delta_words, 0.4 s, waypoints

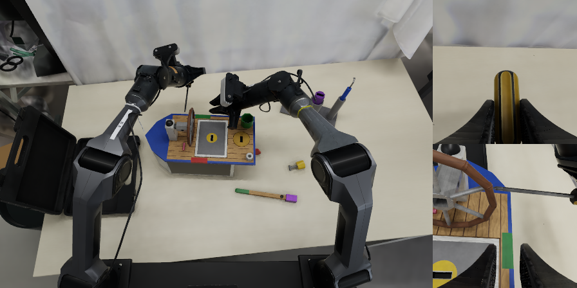R -13 672 459, -79 60 14, 6 -15 99, 19. L -98 684 589, 30 73 62, 94 -35 -4, 20. Camera 866, -1 90 45, 100 1 0

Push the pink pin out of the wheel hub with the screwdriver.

R left 8 up 22 near 36 tipnear 5 ccw 1 tipleft 5 close 1 L left 156 up 2 near 18 tipnear 1 ccw 6 tipleft 5 close 20
